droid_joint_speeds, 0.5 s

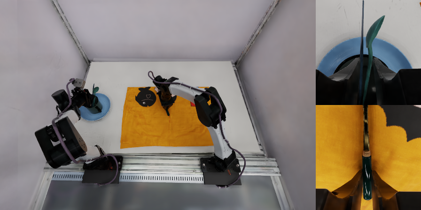R joints 40 129 100 -50 4 21, 341 -26 17, 19 6 -98, 31 -95 0, 11. L joints 33 81 35 18 41 18, 356 416 122, 90 -19 -38, -20 -98 1, 20. Camera -111 15 850, 49 1 -87, 2 -100 0

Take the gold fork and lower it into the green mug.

[0.03, -0.31, -0.10, 0.07, 0.00, -0.08, 1.00, 0.17, -0.50, -0.04, -0.53, 0.23, 0.06, 0.77]
